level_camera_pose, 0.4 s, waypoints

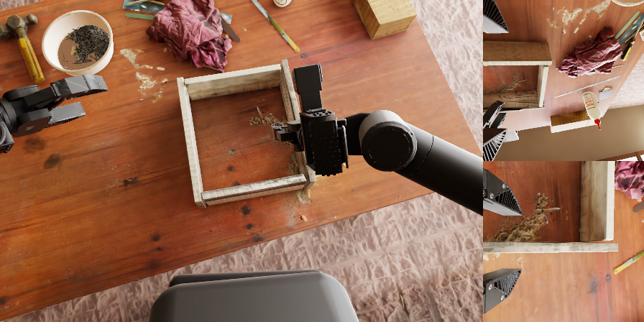R 113 795 303, -8 88 46, 98 0 18, 70. L -260 620 296, 64 58 50, 64 -76 6, 108. Camera 868, -1 96 27, 100 2 0
R528699326492588546598500518070 L435655324564558550564424506108

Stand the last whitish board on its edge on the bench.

R532678324491588547598500518075
